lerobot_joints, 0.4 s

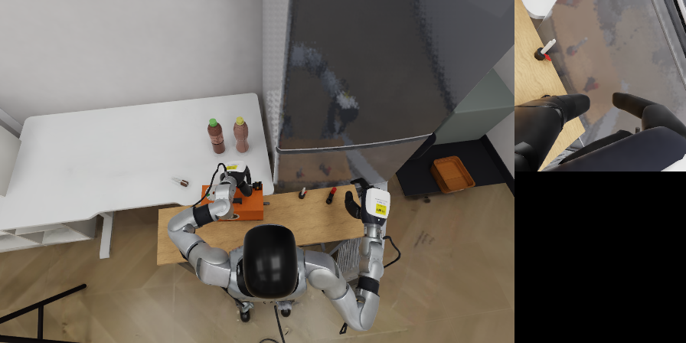R joints 45 -37 -36 -22 -15 -16 -7, 283 -313 221, 77 38 -52, 64 -35 69, 26, tips -19 102 187, -19 141 195, -18 101 111, -37 101 107, -57 105 101. L joints -47 47 -52 -31 18 72 -39, 345 47 132, -5 -48 -87, 99 5 -9, 12, tips 9 106 187, 11 134 191, 12 102 112, 31 108 109, 50 113 101. Camera -112 24 1120, 46 -1 -89, -3 -100 -1
{"right_j1.pos": 44.6, "right_j2.pos": -36.8, "right_j3.pos": -35.8, "right_j4.pos": -21.8, "right_j5.pos": -15.2, "right_j6.pos": -15.6, "right_j7.pos": -7.0, "right_grip.pos": 25, "right_thumb_x.pos": -19.0, "right_thumb_y.pos": 102.3, "right_thumb_z.pos": 186.8, "right_index_x.pos": -18.8, "right_index_y.pos": 141.1, "right_index_z.pos": 195.3, "right_middle_x.pos": -18.4, "right_middle_y.pos": 100.5, "right_middle_z.pos": 111.2, "right_ring_x.pos": -37.5, "right_ring_y.pos": 101.3, "right_ring_z.pos": 107.1, "right_little_x.pos": -56.8, "right_little_y.pos": 105.5, "right_little_z.pos": 101.4, "left_j1.pos": -47.5, "left_j2.pos": 47.3, "left_j3.pos": -52.1, "left_j4.pos": -31.1, "left_j5.pos": 18.2, "left_j6.pos": 71.8, "left_j7.pos": -39.5, "left_grip.pos": 12, "left_thumb_x.pos": 9.4, "left_thumb_y.pos": 106.1, "left_thumb_z.pos": 186.5, "left_index_x.pos": 11.4, "left_index_y.pos": 134.0, "left_index_z.pos": 190.8, "left_middle_x.pos": 12.3, "left_middle_y.pos": 102.0, "left_middle_z.pos": 112.2, "left_ring_x.pos": 31.4, "left_ring_y.pos": 108.0, "left_ring_z.pos": 109.3, "left_little_x.pos": 49.6, "left_little_y.pos": 113.1, "left_little_z.pos": 101.0}

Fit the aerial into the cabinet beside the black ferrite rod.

{"right_j1.pos": 44.6, "right_j2.pos": -36.8, "right_j3.pos": -35.8, "right_j4.pos": -21.8, "right_j5.pos": -15.2, "right_j6.pos": -15.6, "right_j7.pos": -7.0, "right_grip.pos": 27, "right_thumb_x.pos": -19.0, "right_thumb_y.pos": 102.8, "right_thumb_z.pos": 186.5, "right_index_x.pos": -18.8, "right_index_y.pos": 140.7, "right_index_z.pos": 195.1, "right_middle_x.pos": -18.4, "right_middle_y.pos": 100.6, "right_middle_z.pos": 111.1, "right_ring_x.pos": -37.6, "right_ring_y.pos": 101.2, "right_ring_z.pos": 107.3, "right_little_x.pos": -56.8, "right_little_y.pos": 105.5, "right_little_z.pos": 101.3, "left_j1.pos": -47.0, "left_j2.pos": 47.1, "left_j3.pos": -52.2, "left_j4.pos": -30.4, "left_j5.pos": 18.2, "left_j6.pos": 71.3, "left_j7.pos": -39.2, "left_grip.pos": 0, "left_thumb_x.pos": 9.4, "left_thumb_y.pos": 105.6, "left_thumb_z.pos": 186.8, "left_index_x.pos": 11.4, "left_index_y.pos": 133.8, "left_index_z.pos": 190.7, "left_middle_x.pos": 12.3, "left_middle_y.pos": 102.0, "left_middle_z.pos": 112.1, "left_ring_x.pos": 31.4, "left_ring_y.pos": 108.0, "left_ring_z.pos": 109.2, "left_little_x.pos": 49.5, "left_little_y.pos": 113.1, "left_little_z.pos": 101.0}
